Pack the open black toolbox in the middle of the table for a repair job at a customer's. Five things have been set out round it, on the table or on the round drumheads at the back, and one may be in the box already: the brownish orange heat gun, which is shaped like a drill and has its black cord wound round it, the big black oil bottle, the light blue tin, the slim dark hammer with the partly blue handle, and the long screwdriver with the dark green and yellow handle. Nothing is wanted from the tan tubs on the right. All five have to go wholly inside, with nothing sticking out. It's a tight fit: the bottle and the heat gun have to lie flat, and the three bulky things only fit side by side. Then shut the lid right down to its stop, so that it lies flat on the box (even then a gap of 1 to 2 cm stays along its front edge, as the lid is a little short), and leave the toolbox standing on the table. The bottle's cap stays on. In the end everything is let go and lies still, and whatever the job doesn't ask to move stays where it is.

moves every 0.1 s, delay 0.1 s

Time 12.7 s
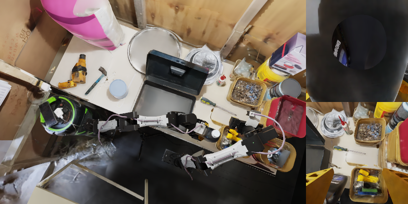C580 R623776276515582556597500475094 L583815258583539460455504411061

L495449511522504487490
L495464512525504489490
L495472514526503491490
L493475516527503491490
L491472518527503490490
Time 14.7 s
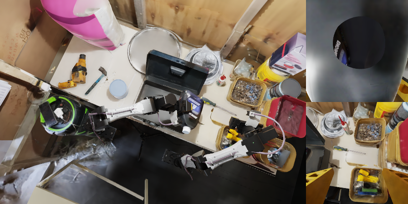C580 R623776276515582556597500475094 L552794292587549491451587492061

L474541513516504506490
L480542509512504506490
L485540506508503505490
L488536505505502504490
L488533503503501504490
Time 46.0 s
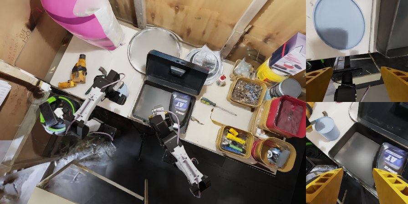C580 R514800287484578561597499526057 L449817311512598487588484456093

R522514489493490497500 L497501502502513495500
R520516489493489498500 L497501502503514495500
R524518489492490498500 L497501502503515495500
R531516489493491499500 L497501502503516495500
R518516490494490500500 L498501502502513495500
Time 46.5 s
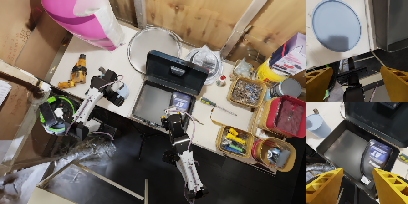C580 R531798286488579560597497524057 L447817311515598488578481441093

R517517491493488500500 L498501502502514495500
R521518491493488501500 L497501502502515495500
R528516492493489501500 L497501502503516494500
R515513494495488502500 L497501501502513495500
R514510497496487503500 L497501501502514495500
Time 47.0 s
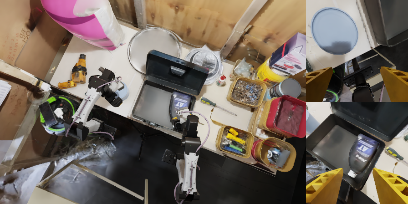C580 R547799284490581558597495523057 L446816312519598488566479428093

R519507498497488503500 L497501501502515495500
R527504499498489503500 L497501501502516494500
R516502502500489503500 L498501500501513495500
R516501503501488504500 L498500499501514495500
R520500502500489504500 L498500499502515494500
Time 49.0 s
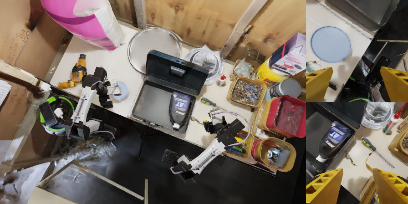C580 R587798281489584554595494530057 L442815311528595485514481403093

R495504506502496507500 L500498505500508495500
R493504506502496507500 L501499505500507496500
R493504506502496507500 L502499506500505497500
R493504506502496507500 L502498506500502497500
R493504506502496507500 L502498506
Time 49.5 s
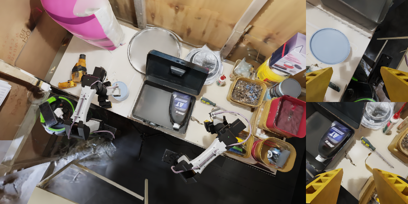C580 R588798281488583554595495531057 L441815311529594484506482402093

R494503505501497505500 L502498506
R496501503501498503500 L501498506
R497500502 L501499504
R498500501 L501499502
hold
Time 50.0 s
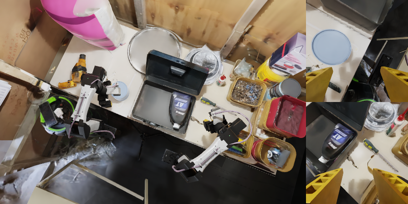C580 R586799282482582554594499533057 L442814312531594484505481402093

hold
hold
hold
R486502497499500501479 L500501502499497502495
R471504495497501503479 L500502503497493503495
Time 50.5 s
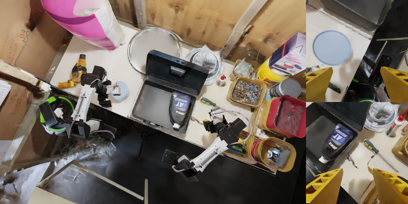C580 R586799282482582555594499533052 L442814313531594484505481402093

R470504495497501503489 L500502502497493503500
R464505494497502502500 L500502505497490504500
R461509494496503502500 L500503507497487505500
R455511494496503502500 L500504510497485507500
R470509494496505501500 L499504507497488506500
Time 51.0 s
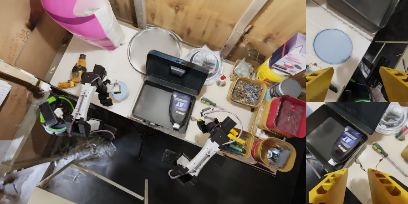C580 R573799282478582554593501536037 L442814314531593482515477404090

R471509494496506501500 L499504510498487507500
R467511496496506500500 L500504512499486508500
R459512495496505500500 L501505514498484508500
R459511494496507500500 L500505514498483509500
R461512495495508500500 L500506514498483509500
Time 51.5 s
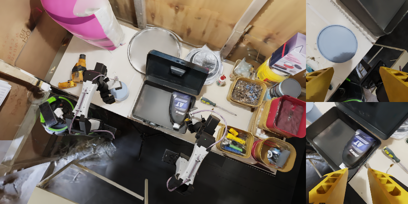C580 R556799283478582553592500539037 L443815317529594483532474409090

R464513495495509500500 L500505514498483509500
R466513496496510499500 L500505515498482509500
R467513497496511499500 L499505515498482510500
R468512498497512499500 L499505515498482510500
R469513499497512498500 L500506515498482509500
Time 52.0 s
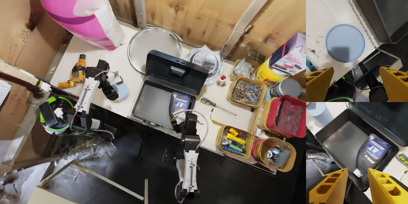C580 R537801283477582552591500541037 L444817322525595483551472419090

R470513499498512498500 L500506515499482509500
R471512501498512497500 L500506515499483509500
R471515502498512497500 L500505515499483510500
R470516504499512497500 L500505515499482510500
R471514505500512497500 L500505515499482509500
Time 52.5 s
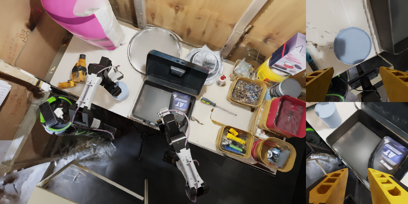C580 R518803282477584550592501540037 L445818327521596484569474432090

R471514506501512497500 L499505515499482509500
R470513508502512497500 L499506516499482509500
R469510509504512498500 L500506515499483510500
R468508511506512499500 L500506515498483510500
R467505513508513500500 L500505515499483510500
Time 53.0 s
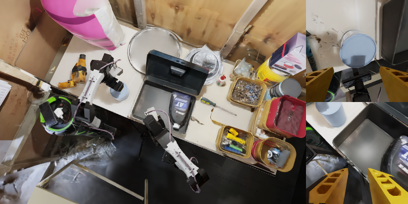C580 R502811283483586548593499536036 L446819333517597483583476449090

R467506513508513500500 L499505514498482510500
R467507514508513500500 L499506513498482510500
R467508515509512501500 L499506513498483510500
R466508515509512502500 L499506511498483510500
R479503511508510501500 L498504507499487509500
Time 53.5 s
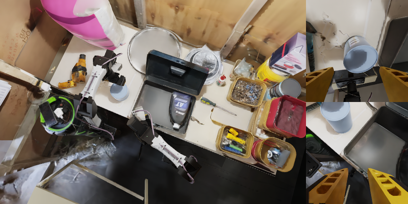C580 R485817286487584553596497529036 L448821339515598483593481468090

R478503512508510501500 L498504507498487509500
R473504513509509502500 L498504508498486509500
R464508514509509502500 L499506511498485510500
R477507510507508501500 L498506507498488509500
R479509511507509500500 L498506506498488509500
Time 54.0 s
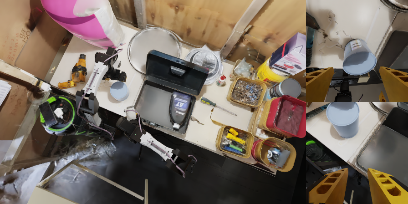C580 R473823289489582556597497524036 L448822343512598482598485485090

R477511512508509499500 L498506506497486510500
R472516512508509498500 L498507508497485510500
R476522515512508499500 L498509506496484511500
R478522521517507502500 L497510504496484511500
R486518521517506501500 L497509502496486510500
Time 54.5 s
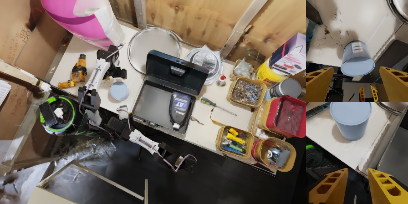C580 R460831293492578562598496518036 L449824345510597478600490502090

R498526519517505497500 L497516500495491509500
R504535520519504496500 L497522499494495507500
R510537517517503493500 L497524498494498506500
R515540517516503490500 L497530496494499505500
R514538521517503492500 L497536494493500505500
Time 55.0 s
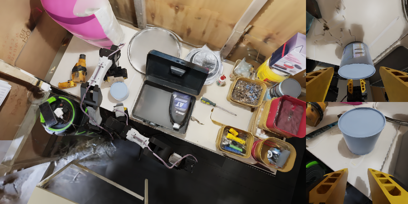C580 R452840303486561578599503516036 L449829346508595471599495511090

R514537524516504492500 L498541495493500504500
R519537522512504489500 L499541496494500503500
R521528516508505489500 L499530495496500503500
R517516515508505493500 L499519493497500503500
R512507516509505498500 L498511493498500503500
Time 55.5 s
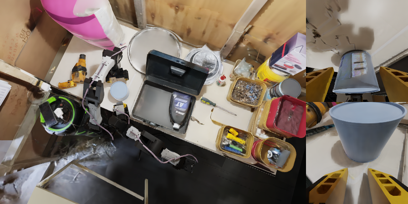C580 R450851311485547587599500517036 L449840346507594467599497512090

R511505514507505498500 L498510494498500503500
R512505513505505497500 L498509494498500503500
R509500513504505499500 L498509494498500503500
R507496513504505500500 L498509494498500503500
R506495512504504500500 L498507495498500503500
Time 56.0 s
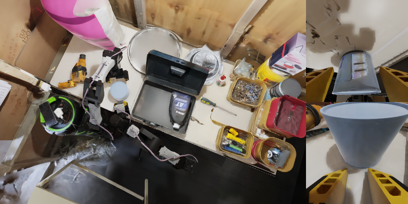C580 R451853316485542589599500517036 L449841346507594466599497512090

R506497511503504500500 L498505497
R506500511502504499500 L498503499
R506500513502504499500 L499502499
R506500512502504499500
R507501508502503499500
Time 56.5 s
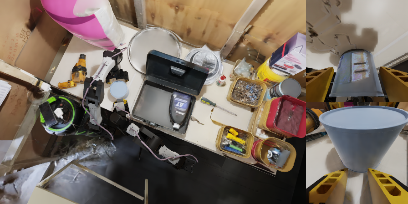C580 R450852319485540590599500516036 L449843345506593465599498512090

R507501506501503499500
R507501505501503499500
R507501505501503500500
R507501504501503499500
R506501504501503499500
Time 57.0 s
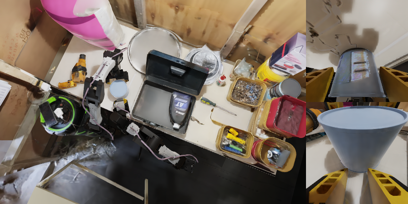C580 R451852320486540590599500515036 L449843345505593465599499512090

R505500503
R504499502
R502498501
R501498500
hold
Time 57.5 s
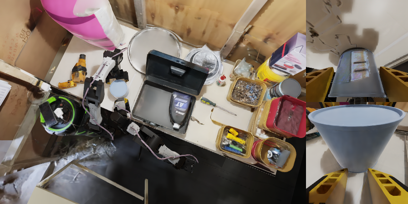C580 R452852320488540591599499514036 L449843345505593465599499512090

hold
hold
L501500497
L502500493
L502499490
L502496489
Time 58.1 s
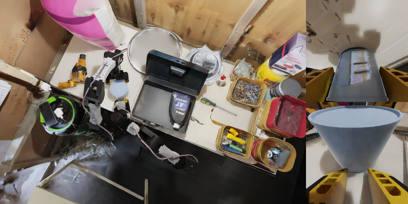C580 R452852320489540591599499513036 L449845343504593464599500512090

L502491489
L502486487
L502481485
L502477483
R501500502 L503474482
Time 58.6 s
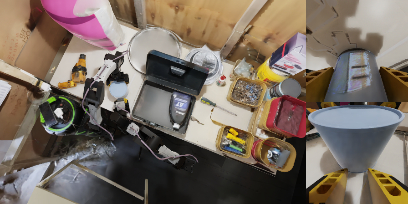C580 R452852320488540591599499514036 L449846342503594466599501512090

R502500502 L504472480
R502500502 L505471478499500497500
R502500502 L505472477498500497500
R502499502 L505474478498500497500
R502499502 L505477480498499496500
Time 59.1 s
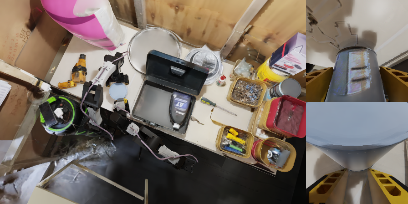C580 R451852320488540591599499514036 L449840339502595468599502511090

R502499502 L505481482497499496500
R502499502 L505484484497499496500
R502499502 L505485486497499496500
R502499502 L505486486497499496500
R502499502 L505486486497499496500
R502499502 L505486486497499496500
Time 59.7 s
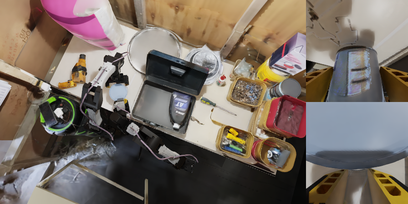C580 R451852320488540591599499514036 L449838337502595468599501511091

R502499502 L505488489498499497500
R502498502 L504494494
R501498501 L502498498
R500498500
R500498500
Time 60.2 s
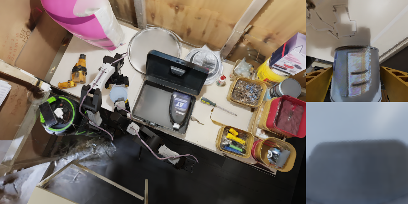C580 R452853320488540591599499514036 L450835334505594466599499512091

R499498500
R499498500
R500498496 L501500497
R501498492 L501500495
R502498485 L502499490
R503498478 L503498487
R504498472 L503499486
R504498468 L502499487
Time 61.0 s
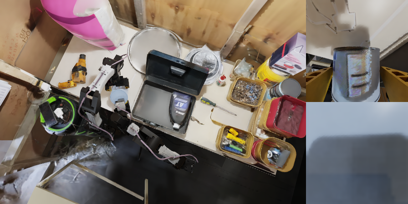C580 R453853319489540591599497513036 L451833330506594465599498513091

R505499465 L501500489
R508499461497501500500 L502500489
R500500500500500500500 L500500500500500500500
R500500500 L500500500
R499501507 L501500504
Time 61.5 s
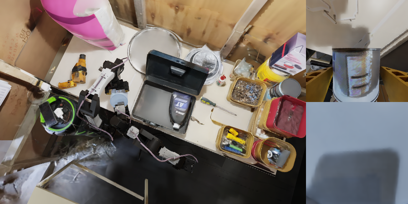C580 R451852314485539591599503514035 L451833325505593464599500513091

R499501507 L501500504
R499501507 L501500504
R499500506 L501500504
R499500506 L501500504
R499500506 L501500504
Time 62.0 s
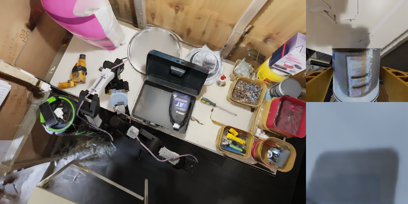C580 R451852314486539591599501514035 L451833325505593464599499513091

R499500505 L501500504
R498500504 L500501503
R497500502
R497500501
R497500500
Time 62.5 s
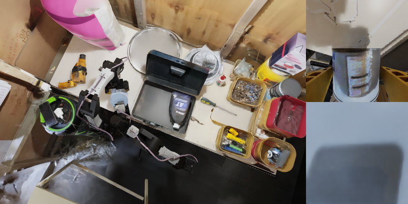C580 R452852315487539591599500514035 L451832326506594465599499514091

R497500500
R497500500
R497500499
R497500499
R496498496498500500500 L500500499501501500500
R494497493498502499500 L500500499502502500500
R493493488498500499500 L500499499
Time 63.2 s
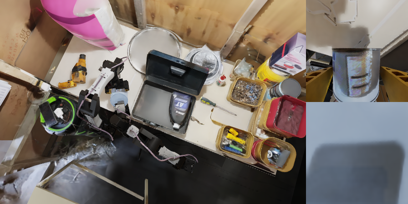C580 R452852316488540591599499513035 L451832326506594465599499514091

R492488483 L500499498
R495485473499498500500 L500498496
R499482464498499500500 L501497495
R501481453496498500500 L500496493
R505483447494498500500 L500495491
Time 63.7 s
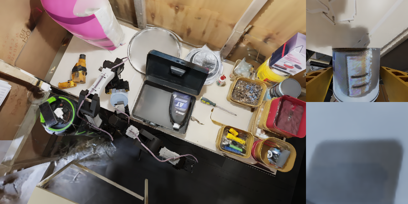C580 R452852313490544589599499512035 L451833326506593464599498513090

R508487443492499499500 L500494490503500501500
R511491441490499498500 L499493489504500501500
R511484449489499498500 L499493488504499501500
R510475459488499499500 L499494487505499502500
R510466466486499500500 L499495488505498502500
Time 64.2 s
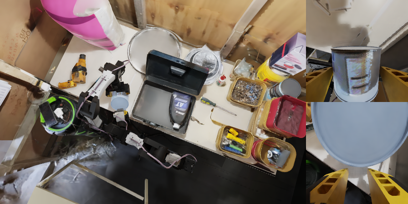C580 R455846297492556582599496512035 L452832320506592462599498511090

R505457469484498503500 L499496489505498502500
R500457472486498505500 L498497492506498502500
R505460474488497505500 L498498493506498502500
R515466475489495503500 L498498493507498502500
R520470476489494501500 L498498494507498501500
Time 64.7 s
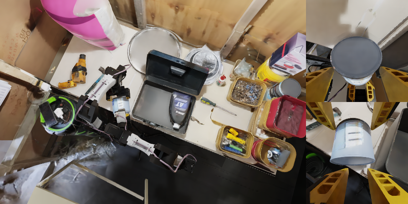C580 R459831290494571570599497512035 L453832313505591460599499510090

R526471481492493500500 L499498495507498501500
R531474484494492500500 L499498496507498501500
R536478484495490498500 L499498496507498501500
R543486481495489494500 L498491498510499501500
R545494480494488492500 L497484500513501502500
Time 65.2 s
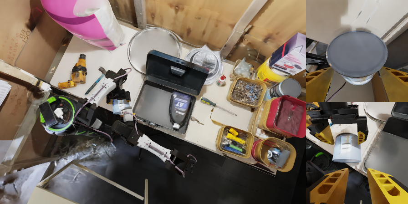C580 R470815290487574566599505515035 L454832309505591460599499510090

R544497479493488491500 L497479502516502502500
R531503480494489492500 L495484504514501503500
R530504480495489492500 L492487506513503502500
R535506480494488492500 L490488508513506502500
R544503481493488492500 L489486507514510500500
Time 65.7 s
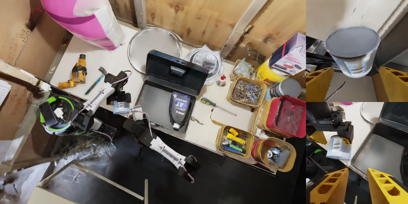C580 R483808289484576563598504520035 L455827306507594467600495506090

R544500481494487493500 L490487507514513499505
R542503480493486493500 L490490508513515498505
R541507479492486492500 L490492507512517498500
R525513479493487493500 L491494507511513499500
R524514479494488494522 L490494507511513499500
